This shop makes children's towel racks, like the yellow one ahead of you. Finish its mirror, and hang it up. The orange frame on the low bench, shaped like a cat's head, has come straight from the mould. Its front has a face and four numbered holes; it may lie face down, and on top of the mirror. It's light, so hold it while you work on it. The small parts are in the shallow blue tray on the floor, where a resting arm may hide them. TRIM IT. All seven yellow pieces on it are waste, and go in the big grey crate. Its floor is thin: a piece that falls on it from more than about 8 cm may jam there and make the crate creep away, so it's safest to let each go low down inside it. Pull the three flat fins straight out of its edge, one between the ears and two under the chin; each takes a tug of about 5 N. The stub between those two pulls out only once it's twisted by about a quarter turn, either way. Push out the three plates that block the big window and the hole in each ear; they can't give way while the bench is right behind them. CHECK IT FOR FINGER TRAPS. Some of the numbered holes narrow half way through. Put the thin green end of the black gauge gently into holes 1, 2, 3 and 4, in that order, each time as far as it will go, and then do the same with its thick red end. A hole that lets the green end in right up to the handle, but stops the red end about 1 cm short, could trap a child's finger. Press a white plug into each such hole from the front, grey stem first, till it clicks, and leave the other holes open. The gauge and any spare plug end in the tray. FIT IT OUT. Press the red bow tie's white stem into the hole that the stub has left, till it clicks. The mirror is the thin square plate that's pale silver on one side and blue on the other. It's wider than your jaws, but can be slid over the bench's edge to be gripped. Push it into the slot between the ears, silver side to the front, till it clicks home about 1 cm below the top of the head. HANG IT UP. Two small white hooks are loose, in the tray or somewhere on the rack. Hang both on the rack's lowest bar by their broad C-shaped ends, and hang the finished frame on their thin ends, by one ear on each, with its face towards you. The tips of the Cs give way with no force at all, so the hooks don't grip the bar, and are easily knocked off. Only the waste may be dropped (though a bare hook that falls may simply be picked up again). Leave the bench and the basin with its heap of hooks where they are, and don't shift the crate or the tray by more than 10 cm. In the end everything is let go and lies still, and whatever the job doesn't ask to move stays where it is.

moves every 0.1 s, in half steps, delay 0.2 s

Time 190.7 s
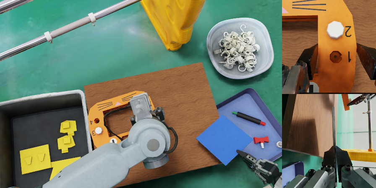C570 R573737294429531563486406531003e661631242 L507739323502587550592480533055e430684238

R461440510446516523498 L473460512506464473490
R462448506447520525498 L471460512506464471490
R464452504451522528498 L468458513506464471490
R463458502452524530498 L466460513506464473490
R465464500454524531498 L468460513508464473490
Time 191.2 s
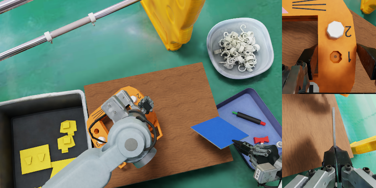C570 R566724297432547556513432572003e661611253 L501730326506583555570456557055e427685228

R464466498456524533498 L469460512508464473490
R466468499458526534498 L469462510506464473490
R464470496459526536498 L471460512506464473490
R462472494461526538498 L471462512506466473490
R463478492462526541498 L479470510505476479490e500502480
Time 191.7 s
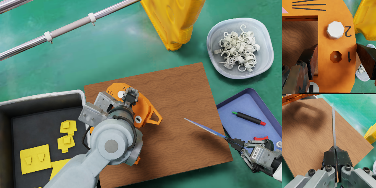C570 R559717297431549554548475584003e660606256 L493721329507578562536440571055e427687220

R459480489462526543498 L482480506503484486490e499500487
R458484485462524543498 L487488503503492497490
R457484482463522545498 L494494501
R454488478467520548498
R454492476469520548498
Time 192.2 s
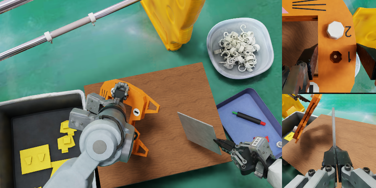C570 R548713294426540555567530568003e661615251 L491717330508576565521435573055e428688216

R452500469469516548498
R446502466473512549498
R459504474482510537498
R473504482489506524498
R488502491495502511498e497524467
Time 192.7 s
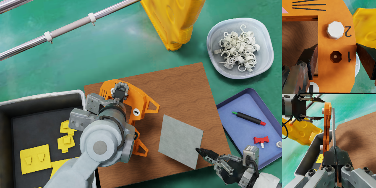C570 R537713288421524557556566550003e662629242 L490717330507575565520435573055e428688216

R497500495e499510477
hold
hold
R498496500
R498496500
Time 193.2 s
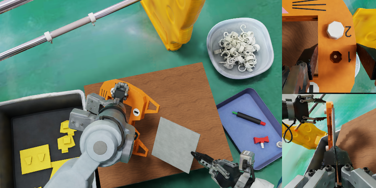C570 R536713287421522557553570547003e661635237 L490717330507576565520435573055e428688216

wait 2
R498498500502500500498
R496498501503502503498
R491500504503506505498
R485502503505508505498
R477504509503506503498e486542444
R477508513e484540441
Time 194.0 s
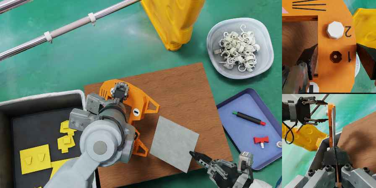C570 R534713287422518560553570548003e660638234 L490717330507575565520435573055e428688216

R484506517
R485506513
R485506511
R488504510e487524466
R488504508e486524462
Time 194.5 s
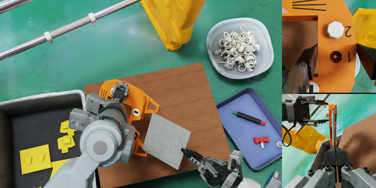C570 R529714290422517561553570548003e657646225 L490717330507575565520435573055e428688216

R492504508
R492504507
R492504507
R495502505e491512484
Re493508484
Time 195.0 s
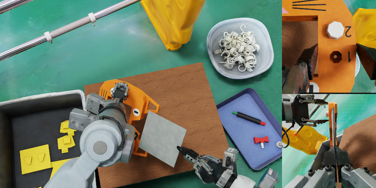C570 R527715291422517561553570548003e655649220 L490717330507575565520435573055e428688216

hold
hold
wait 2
R498500500502500502498
R496502501
R495504505502500498498
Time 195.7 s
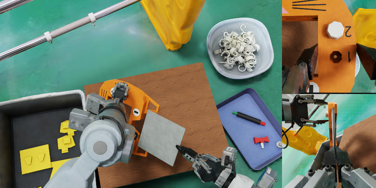C570 R526715291422517561552570548003e654651218 L490717330507575565520435573055e428688216

R492504507
R492502508e488514481
R492502507e487516477
R494502507
R495504505
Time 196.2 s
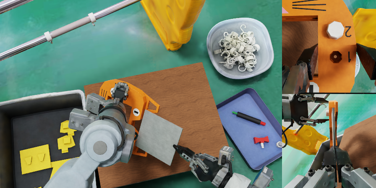C570 R524716292422516561553569549003e652653216 L490717330507575565520435573055e428688216

R492502507498498498498
R490502510
R492500508
R492502507498498498498
R500500500500500500498 L504502499
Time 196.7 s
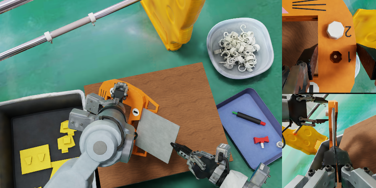C570 R523716294422517560553569549003e651655215 L490717330507575565520435573055e428688216

R500500500 L504500499
hold
hold
hold
hold
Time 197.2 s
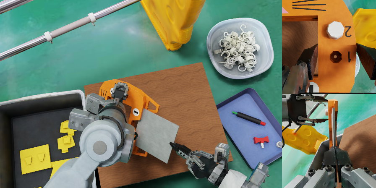C570 R523717294422518560553569549003e651656216 L490717330507576565520435573055e428688216

R500498502498498500498
R499500504496498499498
R496500507497496497498
R496500509
R494500511497498497498
R490502510
R492502508
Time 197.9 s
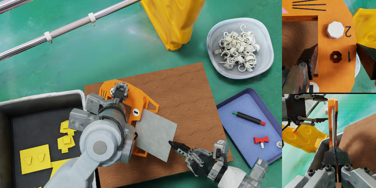C570 R521717295421520558553570548003e651656217 L490717330507576565520435573055e428688216

R492504507
R490504506
R490504508
R490506508
R488506508
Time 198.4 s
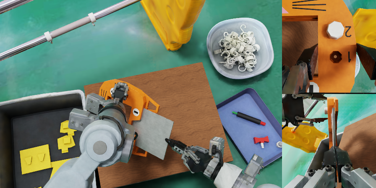C570 R519717297421521557553570548003e650658218 L490717330507576565520435573055e428688216

R492504507
R497502503
hold
hold
hold
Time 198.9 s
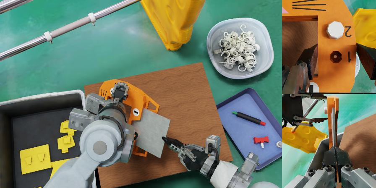C570 R517718298421521557553570548003e648661218 L490717330507576565520435573055e428688216

R495504503
R490504506
R480508514
R471512518
R465514521
R462514522
R462514522
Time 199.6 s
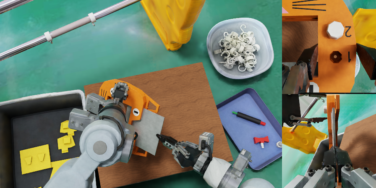C570 R512720301421521557553570548003e644667218 L490717330507576565520435573055e428688216

R464514523
R464514523
R467514521
R479510514
R483508511
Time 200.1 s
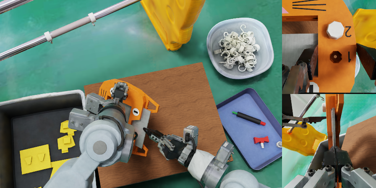C570 R503723307421521557553570548003e636675220 L490717330507575565520435573055e428688216

R482508508
R486506507
R489506506
R489506506
R490506506
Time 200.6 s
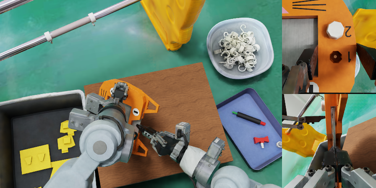C570 R499725309421521558553570548003e632679221 L490717330507576565520435573055e428688216

R491504504
R489506506
R491504504
R493504503
R496504501 L504500499
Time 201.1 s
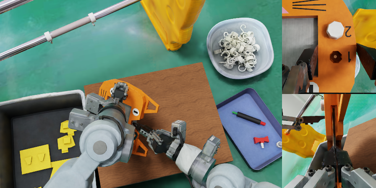C570 R496725310421521558553570548003e630681222 L490717330507575565520435573055e428688216

R498504502 L505500497
L507500497
L507500497
L507500497
L507500497
L507500497
L507500497
L507500497
L507500497
R502502498 L507500497
R502502498 L507500497
R503502497 L507500497
R503502497500498500514 L507500497
R502502498500498500514 L507500497
R502502498500500500512 L504498499
R502504500 L504498499
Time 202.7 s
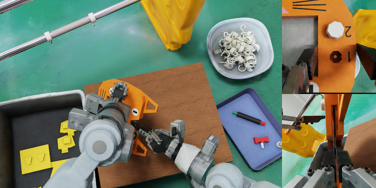C570 R496725310420520557552570549012e630682222 L490717331507576565520435573055e428688216

R502504500 L504498499
R502504500 L504500499
R504504501 L504500499
R504504501 L504498499
R502504500 L504500499
R511500496 L504500499
R520498492 L504500499
R539490480
R552482468 L496498501
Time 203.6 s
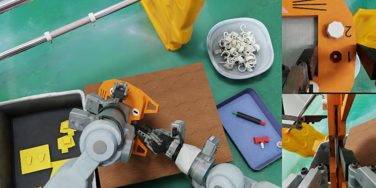C570 R498725309421521557553570548016e632679222 L491717330508576565520435573055e428688216

R561482466499498494540 L496498501
R560484470499496487540 L496498501
R561492491501488467539 L498494502505504505490
R558500505501480449520 L500488502512510511490
R562494524506472438508 L509480496526524522490
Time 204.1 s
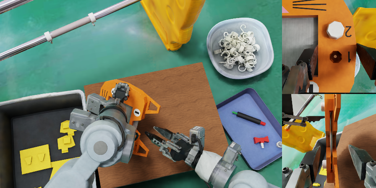C570 R512724303422531554559563550057e644667224 L490717330507575566522434572055e427687215

R563492528506466436500 L516474491534534532490
R572496534508460438500 L522478482536540539490
R578498538507456440500 L525482481538542541490
R589502540507450442500 L522494474536542543490e454460457
R593504541506446446500e514404614 L523502470535542545490e459460462
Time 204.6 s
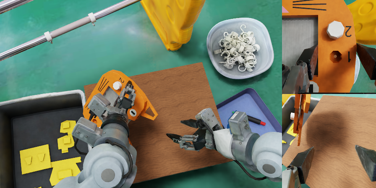C570 R531727308438572531565524572065e654649243 L493709330510553584558428539055e418680209

R605514542505444450500e510360633 L521514470533540546490
R623524537503436447500e496346628 L517524471530540550490
R653532538502424445500e490368602 L512532472528540551490
R689540546501412439500e488392581 L510536474525540553490
R720550553499402438500e486414562 L506542475523540554490
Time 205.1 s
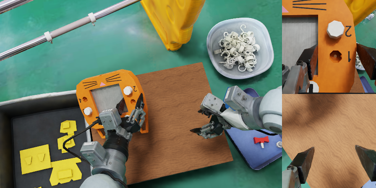C570 R544730312453588512534505594065e655633264 L499710323525533591589456491055e408670203

R730554553498400442500e485440550 L501544478520538556490
R716560544496404452500e486466538 L493548478516538557490e477468503
R679560531495416468500 L490548479514540556490e477466503
R632564515493426484500 L483546482510540557490
R609568506492428492500 L479546483507540559490
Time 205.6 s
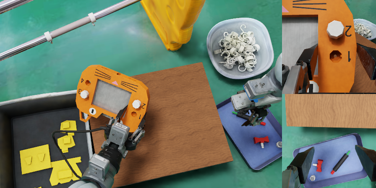C570 R586742320487599489457505590065e652622276 L501720316542534584588507453055e401661205

R597576499493426496500 L477540485504542558490
R590584491494426499500 L473540484502542556490
R574592481493428503500 L468530487500542555490
R560596476492428507500 L468526487496542556490
R545596473494430509500 L465518490492544554490
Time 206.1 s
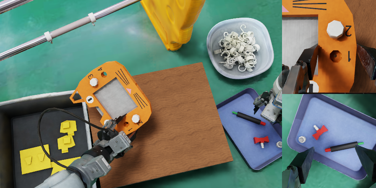C570 R608761321500598481410508542065e648626282 L496733310549557566549545425055e395652210

R536596469494432509500 L467512493490544553490e494482538
R521572472494452507500 L462508496488544553490e499490549
R513548476495472505500 L468500497485544548490
R511522488498486502500 L469494503483542548490
R506508491 L468494507484542546490
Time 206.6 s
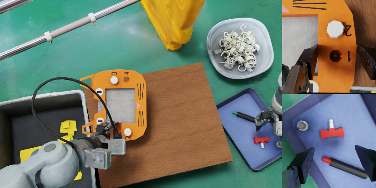C570 R614780317502598479400501491065e642633288 L486738304534587535486542410055e394646222

R503502495e490486516 L477492511489530532490
R503500497e487482520 L483494511493518521490
R504498499 L490500506496508509490
L497500505e503508503
L495500505e501508494
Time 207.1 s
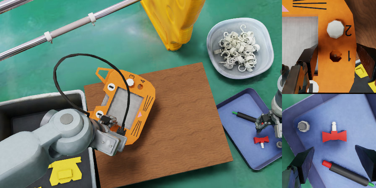C570 R615781316503598479401501490065e640633290 L483737304521595522461529413055e396645235

L497500503
L497500503
L497500503
L497500503
L497500503
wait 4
R501514496
R500528492
